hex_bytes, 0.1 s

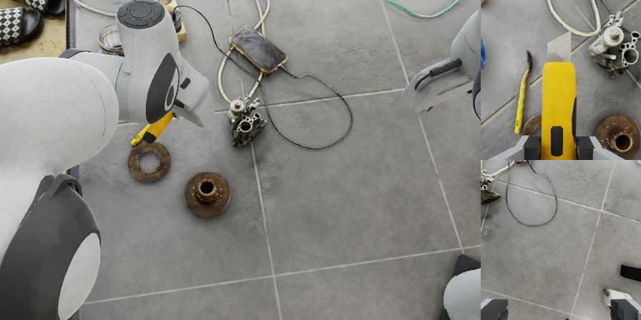R 345 670 394, 0 100 0, 91 0 41, 78. L -140 825 455, 1 100 -1, 85 -1 -53, 25. Camera 994, 0 92 38, 100 0 0

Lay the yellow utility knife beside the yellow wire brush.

8008008008008008000007DA75382E7F680B83EFFF
